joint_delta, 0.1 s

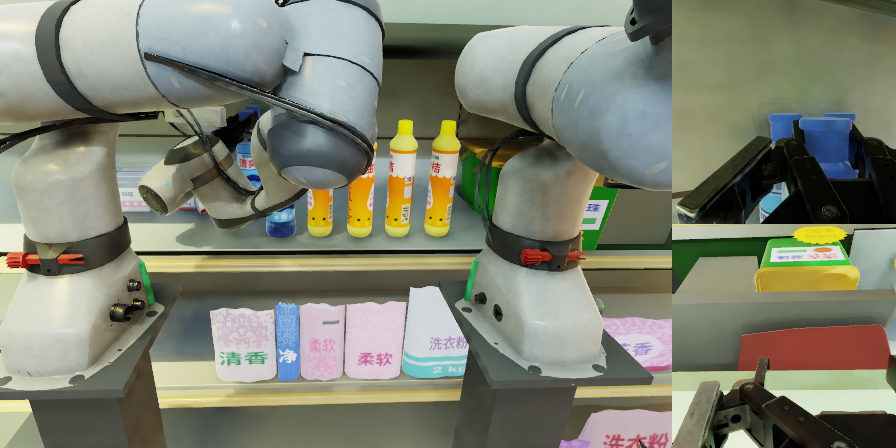R joints -16 -93 -34 -155 -23 95 -27, 141 -517 411, 50 -2 -86, 1 100 -1, 88. L joints 67 -84 -124 -156 127 102 -66, 508 151 209, 87 -39 31, -41 -91 1, 34. Camera -533 0 369, 92 -6 -38, -5 -100 2

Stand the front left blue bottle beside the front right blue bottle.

L494505510492510502499466
